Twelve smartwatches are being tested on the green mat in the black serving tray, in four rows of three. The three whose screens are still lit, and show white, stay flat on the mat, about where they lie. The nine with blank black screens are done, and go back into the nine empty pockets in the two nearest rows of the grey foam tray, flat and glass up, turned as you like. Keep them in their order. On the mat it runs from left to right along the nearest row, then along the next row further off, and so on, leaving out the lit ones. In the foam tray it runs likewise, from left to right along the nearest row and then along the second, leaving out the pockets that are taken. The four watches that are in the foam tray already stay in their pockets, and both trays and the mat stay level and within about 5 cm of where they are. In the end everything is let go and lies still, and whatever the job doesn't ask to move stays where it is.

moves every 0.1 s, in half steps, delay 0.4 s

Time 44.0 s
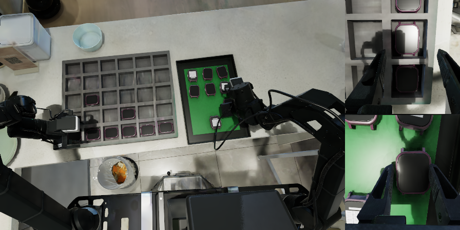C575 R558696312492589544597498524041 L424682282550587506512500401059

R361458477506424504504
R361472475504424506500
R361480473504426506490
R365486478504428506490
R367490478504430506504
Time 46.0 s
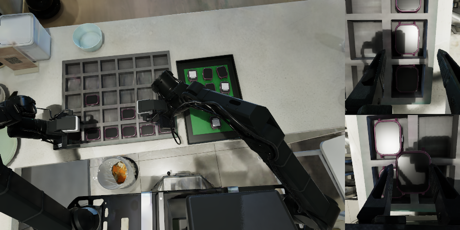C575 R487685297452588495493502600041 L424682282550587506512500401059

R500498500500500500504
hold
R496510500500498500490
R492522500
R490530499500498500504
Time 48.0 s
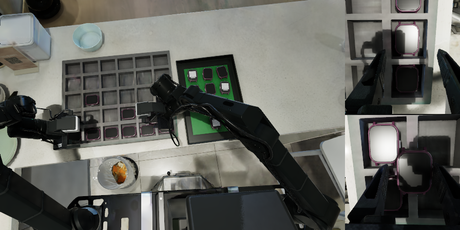C575 R485690298451587496491500600052 L424682282550587506512500401059

R516468501500504500500 L531492516500492498500
R558450506500528500500 L572488534504480498500
R595440512502552502500 L601490544502466496500
R630452512502566500500 L627490550506462496496
R642472511502572498500 L631494552506456496500
R644490505500572498500 L635496552506458496500
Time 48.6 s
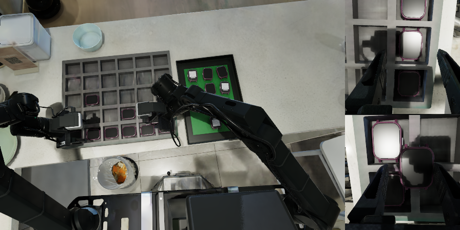C575 R488686297451587498499501600052 L430681286549587510523499403059

R642498503500574498500 L633498552506458496500
R640502505500574498500 L635500552508456496500
R638502506500574500500 L635502552506454496500
R636508506500572500500 L637510552504456496500
R632512506500570498500 L637512556506454496500
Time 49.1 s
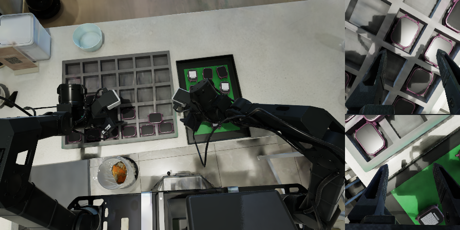C575 R521679301461587530560500580052 L461679301542584534564499423057

R610516505500558498500 L639514559508454496500
R590516503502546498500 L639520557506454498500
R562514504502532500500 L633528554504456500500
R544514503500520500500 L631534552504458500500
R524508503500510500500 L605536545504466500500
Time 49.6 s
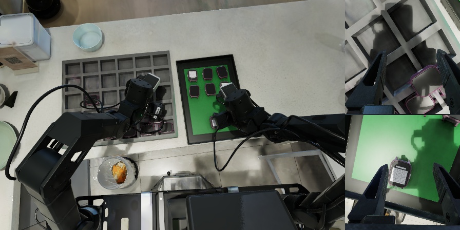C575 R552681303485587547595500530052 L492680315523581554592500462057

R516504501500506498500 L586538535504474500500
R508502500 L555534523502484500500
R506502500 L537528516502492500500
R504500500 L517518509
L512508507
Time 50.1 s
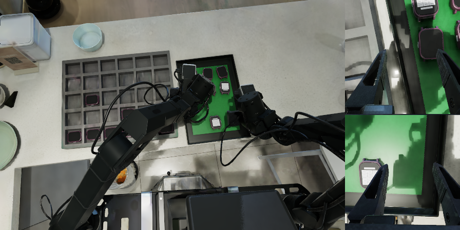C575 R561684303493587549599500514052 L518687326501579561600500497057

R504500502 L504504500
hold
hold
hold
hold
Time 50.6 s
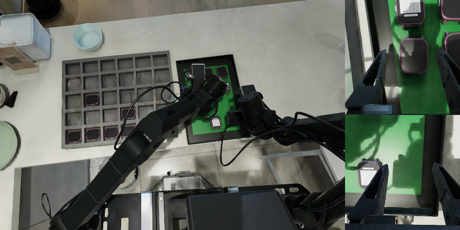C575 R561684303494587549599499514052 L523691329499579561600500501057

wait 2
L502516500
L502528502
L502540500
L500540500
L500530502
L498522500
L498514500500502500476
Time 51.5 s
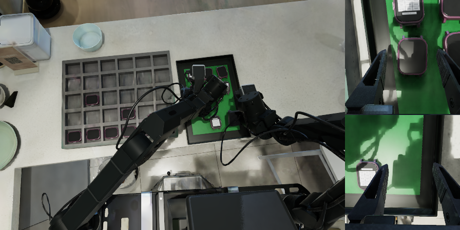C575 R561684303494587549599499513052 L524695329499579562600500501057

L498508502500502500476
L498504502500500500487
L498502500500500500493
L498502500500500500493
L498502502500500500493
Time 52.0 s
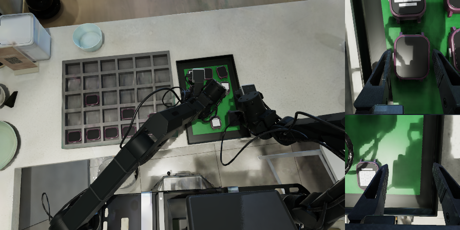C575 R561684303494587549599499513052 L524700329499578562600500501041

L494484500
L492466500498502500490
L461438490498514500490
L431414486502524498490
L391418477502534498490
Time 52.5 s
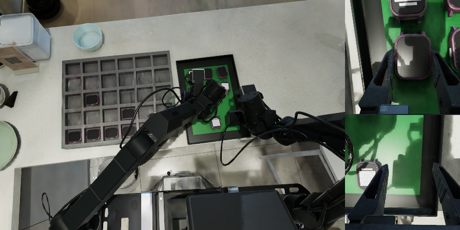C575 R561684303494587549599499513052 L524699328499579561600501500041

L374434468502542498504
L358460459500546500500
L354474457498548500490
L356480459500548500490
L356482461500548500490
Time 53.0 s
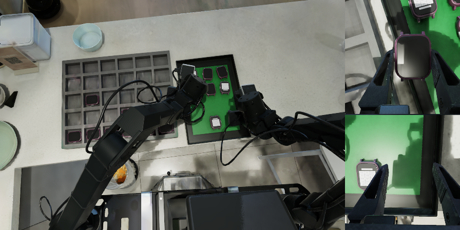C575 R561684303494587549599499513052 L508684324517578560596500473041

L358488461500548500490
L358494463500548500504
L360500463498548500500
L360502463498548500490
L364504470500546498490
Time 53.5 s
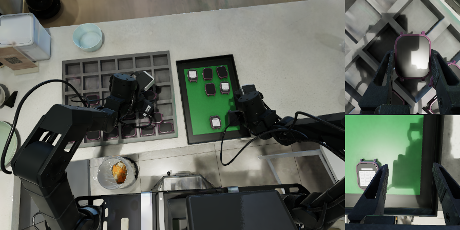C575 R561684303494587549599499513052 L475680314544579544570501429041

L367510472496542498504
L391516477494532500500
L415514485496524498490
L443512488498518498490
L460510494498510500490
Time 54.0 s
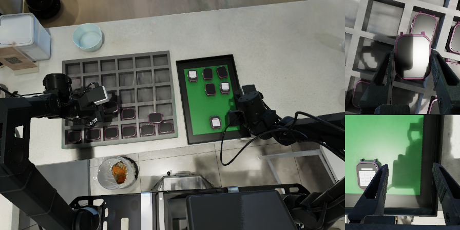C575 R561684303494587549599499513052 L442682303559579518527502404041

L478506497
L488502499500502500490
L494500500
L496500502
hold
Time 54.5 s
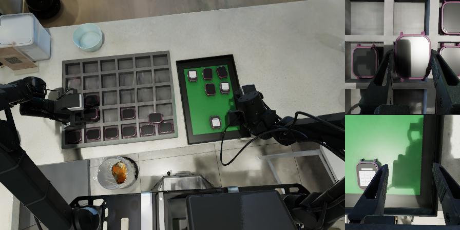C575 R561684303494587549599499513052 L428685300561579508513500401041

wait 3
L494510498
L492522498500502500490
L492530496
L496534496
L498526498
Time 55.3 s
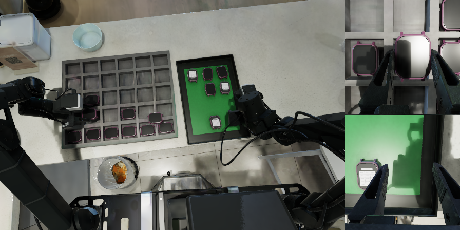C575 R561684303494587549599499513052 L428685300561579508512500401041

L500518496
L500510498500502500514
L500506498500502500505
hold
hold
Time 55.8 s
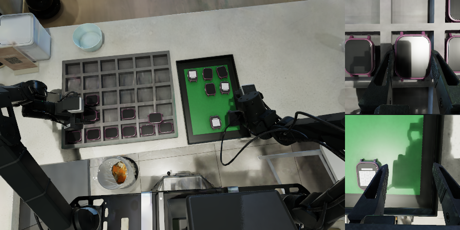C575 R561684303494587549599499513052 L426691299561579507511500401041

hold
hold
R491492511 L506486500
R481484523 L510470501
R453476555502498502506 L548450499500500504500
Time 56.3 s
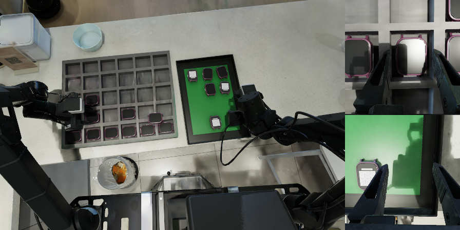C575 R561684303494587549599499513052 L426692299562578507511500401047

R431476580502498502506 L586436501502500506500
R416492595 L620444499504504506514
R412508597502496502500 L628460496502504508514
R431532576 L635476492502504508509
R449544555 L637484492504504508500
R470542526 L633494492504504506500
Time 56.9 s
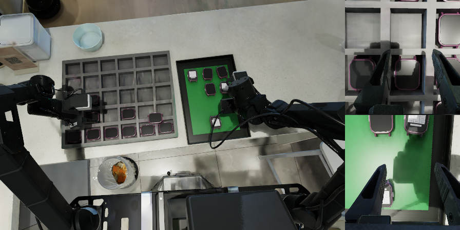C575 R551680317494587549599499513057 L440682300559581507513499401051

R481534513 L631500492502506506500
R488518505 L607508492500504506500
R490506503 L588510495
R492500502 L558514500502502502500
R494500500 L540512498
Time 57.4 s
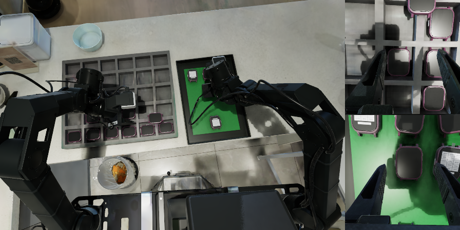C575 R542690329495587549599499513057 L472681299552585506513499401059

R494498500 L522506499
R494498500 L512502499
R494498500 L504500500
R494498498
R496500498
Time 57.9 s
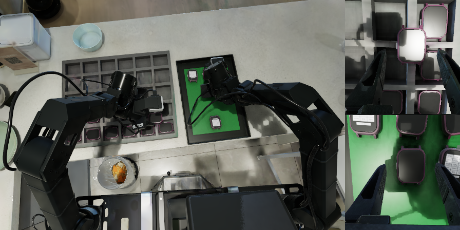C575 R541691330494587549599499513057 L485684297550586506511500401059

hold
hold
hold
hold
R502512500500502500494 L506510498
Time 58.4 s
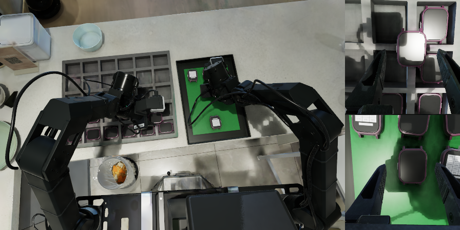C575 R540690330493587549599500514057 L486684298550586506512500401059

R506526502500504500494 L508522498
R508540500 L506534496
R510544499498504498500 L502538494
R510532499 L500530494
R508522500 L498520496
R506512502500502498481 L498512498498500502475
R508508502500502498481 L498508498498500502475
R508506502500502500489 L500504498500500500484
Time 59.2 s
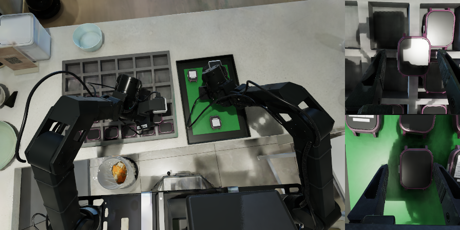C575 R540697330493587549599500513053 L487690298551586507511501401059

R506504502500502500493 L500504498500500500493
R508504502500502498493 L500502500500500500493
R508504502500502498493 L500502500500500500493
R506504500
R506504500
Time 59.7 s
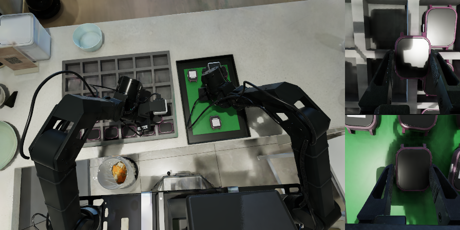C575 R540698330493587550599500513040 L487691298550586506512500401041

R506502502
R506502500
R506502500
R506502500
R504502500
R504502500
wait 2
R498482498 L490488499
R496464496 L482472499
R465426480500478502490 L440458500
R430394470502458504490 L402448504
R396394458506438508504 L374456504
R381416445506424508500 L366466500
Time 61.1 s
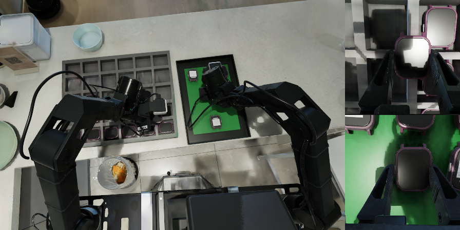C575 R542698329496588548599498512041 L486691297550587505511499401041

R384450435502420506490 L362478498
R388466433500420504490 L362482500498494500490
R390474437500420506504 L362486504
R390482437500420506500 L362492502
R393492439500424504490 L366500500
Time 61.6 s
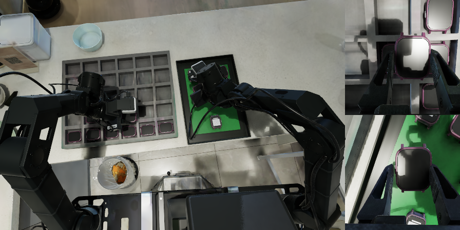C575 R523682318472588539579498561041 L458684296550587504509500400041

R393496439500426504490 L370502500
R407500448500438506504 L392506501
R422500457500450506500 L412508501
R444498469502466504490 L442508500
R453496475502476506490 L460506500
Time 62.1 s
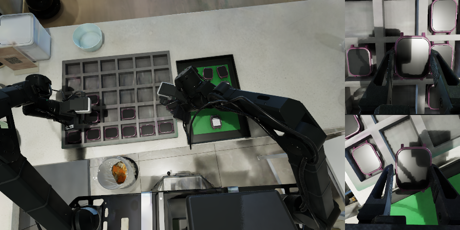C575 R499681304454588510522500598041 L425683296550587505510500400041

R467492480500484506504 L478500499
R477488487500492504490 L488496499
R485486491502494504493 L494494500
R487486491502496504494 L496494500
R487486491500496504493 L496494500
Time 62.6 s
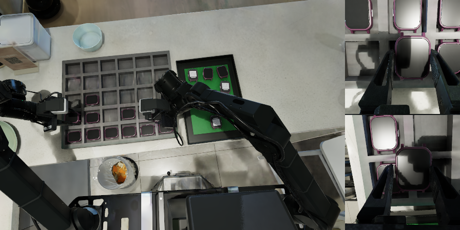C575 R488685298452588497495500600041 L411686297550586506512500401041

R487484491 L498492500
R487484489 L498492498
R491488491 L498494498
R494492496
R496492500
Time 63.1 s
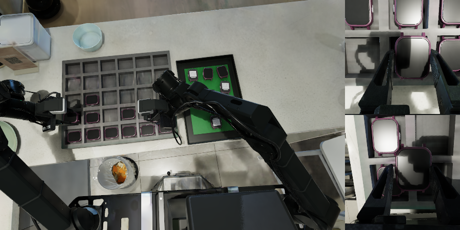C575 R488685298452588496493501600041 L411686297550586506512500401041

R498496500
R498496500
hold
hold
hold
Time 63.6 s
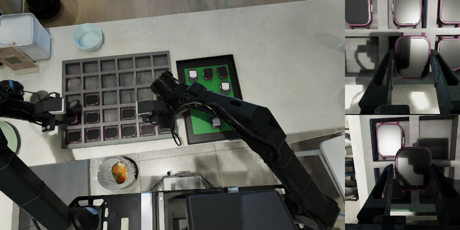C575 R487684297452587495492501600041 L410686296550586506512500401041

hold
R500512504 L496512504
R499524510500498500490 L492522507
R501534510 L492530506
R504544506500498498504 L494534504
R506536506 L498526502
R508528504498502498490 L500520500
R506518504498502500514 L500512500500500500514
R506514504498502500513 L502510498500500500505
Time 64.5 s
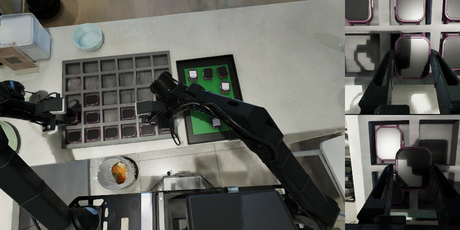C575 R485687297450587495489499599041 L409689297550586506512500401041

R506512504500502498509 L502508498
R508510504 L502506498
R508510504
R506510504
R506508504
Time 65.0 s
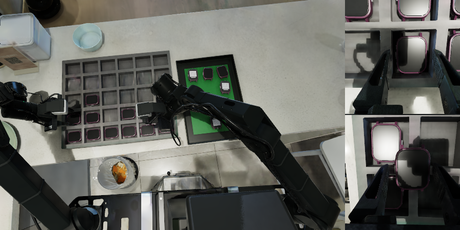C575 R485689297450586495489499599052 L409692298550587507512501401047

R504506502
hold
hold
hold
R506486506500502500500 L508486500
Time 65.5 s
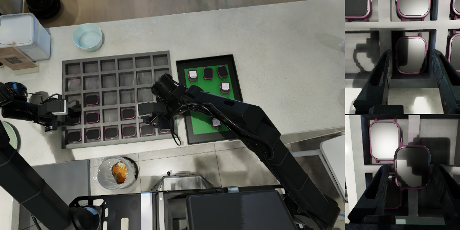C575 R486690297451587495489500599052 L409692298550587507512501401047

R509470509500504500500 L514470501
R534452534500528502500 L554450501
R554434559502550506500 L592438504
R573442577504562508500 L624444504502504500514
R580462575504568508500 L634458502502504500514
R580480567502568506500 L640470501504506500509
R578490565502566504500 L642476499504506500500
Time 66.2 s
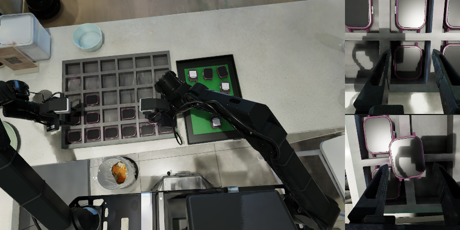C575 R492684303450587504508501600052 L418686297550587506513499401047

R576496567504566504500 L640484499
R576496569506568504500 L640490501
R576504567506568504500 L636498500
R574508567506568504500 L634500500
R572518567506564502500 L610506499
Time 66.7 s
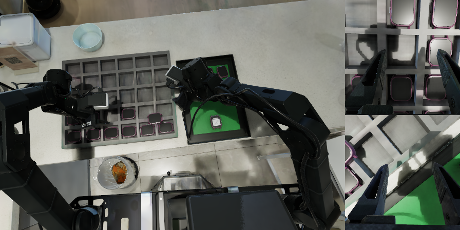C575 R513679324461583539570500571052 L455680298550587506514499401059

R568528564506562500500 L590508500
R557538554504552500500 L558512500
R545540545504540500500 L540510502
R528532530502526500500 L522504503
R515526519502516500500 L512500503
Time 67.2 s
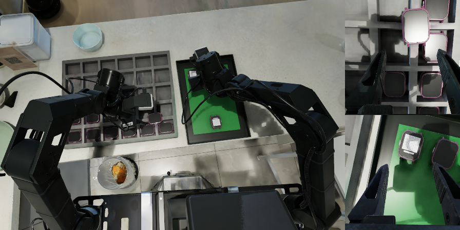C575 R531682339487580558597499523052 L480682298549587505512499401059

R505514510502506500500 L506496504
R502506506 L504494502
L502494502
L502494502
L502494502
